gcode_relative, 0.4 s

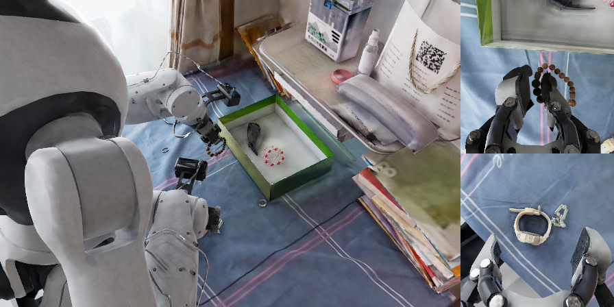R 206 -104 77, 36 39 -85, 74 -67 0, 95. L 379 86 66, 43 1 -90, 2 -100 0, 10. Camera -24 -572 920, 37 53 -77, 83 -56 1

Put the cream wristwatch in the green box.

T1 G91 G1 X0.1 Y2.7 Z-1.4 A-0.3 B0.2 C-2.1 S94.4
T2 G91 G1 X-0.2 Y0.3 Z15.4 A-0.3 B-2.3 C-1.5 S0.0
